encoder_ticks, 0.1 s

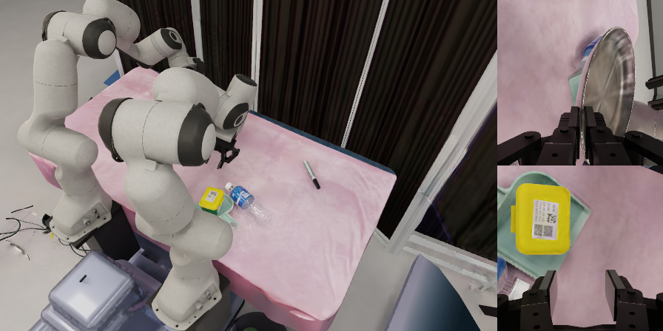R joints 13 -14 6 -150 21 120 121, 314 -82 191, -32 20 -93, -28 92 29, 37. L joints 11 26 -3 -108 -43 90 11, 501 145 191, -41 -76 -51, -27 -43 86, 4. Camera -312 -667 1160, 53 37 -76, 58 -82 0
2194,1888,2115,343,2286,3408,3427,37,2173,2348,2015,823,1563,3069,2170,4

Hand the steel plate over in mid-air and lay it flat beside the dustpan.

2195,1950,2034,479,2418,3256,3250,36,2201,2111,2042,606,1491,3090,2101,0
